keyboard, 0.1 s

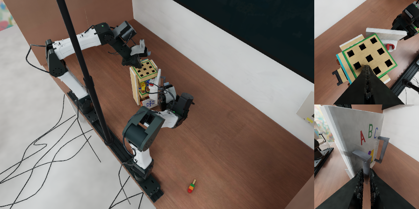R 28 891 705, -45 26 86, 89 1 46, 11. L -86 783 805, 57 82 -4, -6 0 -100, 0. Camera 1070, 0 81 59, 100 0 0

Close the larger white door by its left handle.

R> a5 s2 x11
